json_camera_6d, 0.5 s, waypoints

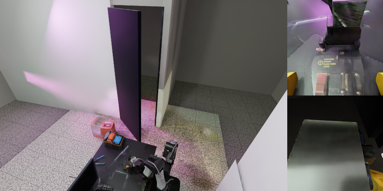R 126 725 1547, -74 25 62, 43 -54 72, 57. L -114 662 1405, -56 -3 83, 78 -37 51, 94. Camera 1519, 0 -81 -58
{"right": {"position": [0.126, 0.725, 1.547], "rotation": [-0.520, -0.801, -0.298, 0.426, -0.545, 0.722], "gripper": 0.057}, "left": {"position": [-0.114, 0.662, 1.405], "rotation": [-0.294, -0.929, -0.226, 0.776, -0.370, 0.511], "gripper": 0.094}}

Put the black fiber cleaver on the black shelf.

{"right": {"position": [0.125, 0.725, 1.545], "rotation": [-0.516, -0.803, -0.298, 0.422, -0.541, 0.728], "gripper": 0.076}, "left": {"position": [-0.114, 0.662, 1.405], "rotation": [-0.294, -0.929, -0.226, 0.776, -0.370, 0.511], "gripper": 0.014}}
